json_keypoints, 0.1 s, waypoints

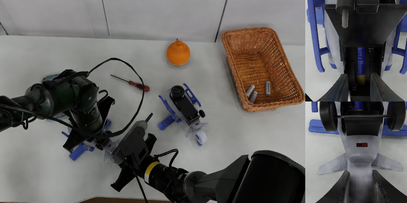R 233 110 62, 41 72 -56, 87 -50 0, 16. L 265 170 107, -2 1 -100, 87 -50 -2, 21. Camera 16 0 761, 48 4 -88, 7 -100 0
{"right": {"points": [182.9, 23.7, 129.8, 217.1, 118.5, 62.3, 248.2, 100.5, 62.3]}, "left": {"points": [266.9, 168.5, 226.9, 282.6, 159.3, 106.6, 246.9, 179.9, 107.4]}}

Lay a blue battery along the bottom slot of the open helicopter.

{"right": {"points": [182.8, 23.5, 129.9, 223.8, 114.3, 62.4, 241.1, 104.3, 62.4]}, "left": {"points": [267.5, 168.7, 247.6, 282.1, 159.3, 127.1, 247.1, 180.2, 128.1]}}
